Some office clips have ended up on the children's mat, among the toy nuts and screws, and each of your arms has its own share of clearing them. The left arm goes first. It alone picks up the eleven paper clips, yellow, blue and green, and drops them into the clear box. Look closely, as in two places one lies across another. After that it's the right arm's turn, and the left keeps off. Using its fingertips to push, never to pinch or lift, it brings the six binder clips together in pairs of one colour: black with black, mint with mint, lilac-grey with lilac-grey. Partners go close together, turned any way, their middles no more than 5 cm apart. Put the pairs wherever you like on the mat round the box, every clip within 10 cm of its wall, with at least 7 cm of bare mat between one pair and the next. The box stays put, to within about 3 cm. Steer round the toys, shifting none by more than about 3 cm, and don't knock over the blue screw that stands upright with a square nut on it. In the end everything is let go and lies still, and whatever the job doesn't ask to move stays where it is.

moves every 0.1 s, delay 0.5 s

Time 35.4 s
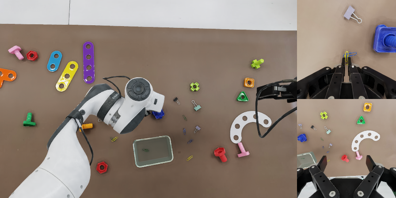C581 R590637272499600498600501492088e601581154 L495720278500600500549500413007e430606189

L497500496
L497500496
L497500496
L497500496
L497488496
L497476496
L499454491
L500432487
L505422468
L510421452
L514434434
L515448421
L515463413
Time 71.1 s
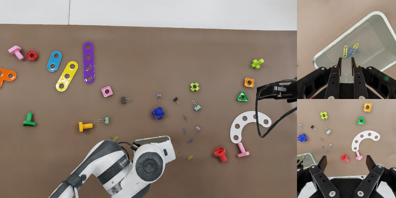C581 R590637272499600498600501492088e601581154 L502710227500600499588500452022e421587160

L499475501500503500500
L483460508500510500500
L468449515500517499500
L445460525499525499500
L429475531499529498500
L425506529497530497500
L428531525497529497500
L454552514497522496500
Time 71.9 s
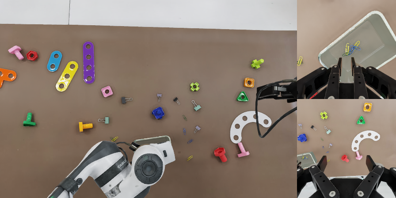C581 R590637272499600498600501492088e601581154 L498703228498600501584502446022e418585157

L479564506498516496500
L499559500498509496500
L509551500498506496500
L511534504498504497500
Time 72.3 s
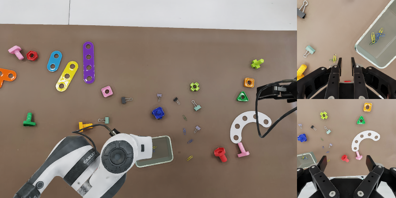C581 R590637272499600498600501492088e601581154 L475698239496600501566504425022e412583153

L511520506499503497500
L510510506499503498500
L510505507500503498500
L510504507500503498500
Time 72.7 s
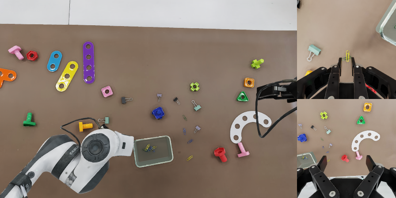C581 R590637272499600498600501492088e601581154 L467714239498600501557502418022e411584156

L510504507500503498500
L509506506499502498500
L507507505
L505508504
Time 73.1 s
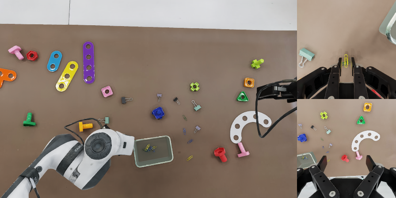C581 R590637272499600498600501492088e601581154 L467718239498600500557501418022e413585159

L504507504
L503506503
L503505503
L503503503
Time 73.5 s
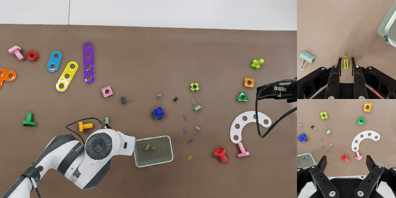C581 R590637272499600498600501492088e601581154 L469718240499600500555501416022e413585160

L503502503
L502502503
L502502503
L502502502
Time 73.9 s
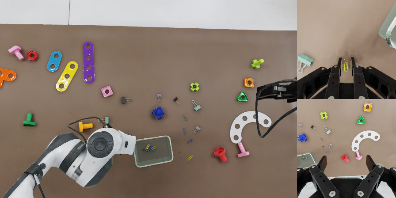C581 R590637272499600498600501492088e601581154 L469720240499600500554501416022e414586161

L503502501
L503501500
hold
hold
hold
